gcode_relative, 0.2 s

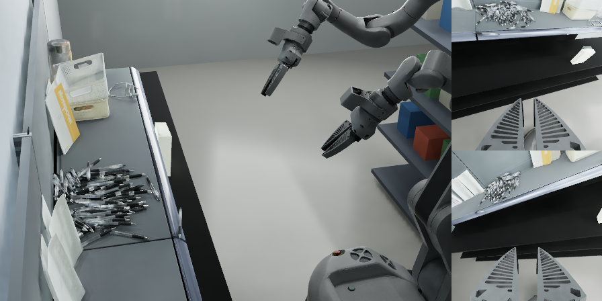R 502 -194 142, 62 33 -71, 0 -91 -42, 40. L 453 212 131, 55 -30 -78, -31 -94 14, 22. Base. Camera 1151 1687 1069, -22 -83 -50, -97 26 0

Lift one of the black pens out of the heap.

T1 G91 G1 X0.1 Y0.3 Z0.2 A0.0 B0.0 C0.0 S39.0
T2 G91 G1 X0.0 Y0.0 Z0.0 A0.0 B0.0 C0.0 S22.2
M100 (base) 10.0 -0.8 0.0
